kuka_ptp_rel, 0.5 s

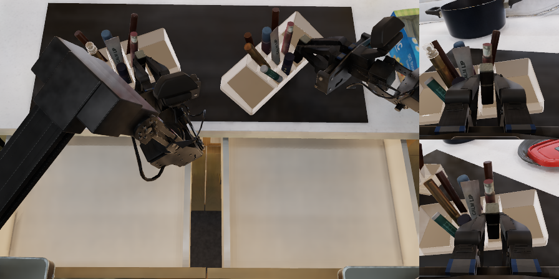R joints -9 56 15 -64 -66 26, 499 -197 71, 63 72 -28, 71 -68 -16, 17. L joints -45 62 11 -72 -80 26, 453 113 72, 90 42 -12, 40 -90 -17, 17. Camera -13 -8 810, 39 -1 -92, 1 -100 2

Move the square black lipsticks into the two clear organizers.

R: PTP_REL {A1 0.15, A2 1.88, A3 -1.19, A4 0.45, A5 -0.29, A6 -0.74}
R: GRIP(2.3)
L: PTP_REL {A1 0.23, A2 1.85, A3 -1.18, A4 0.34, A5 -0.15, A6 -0.67}
L: GRIP(4.5)
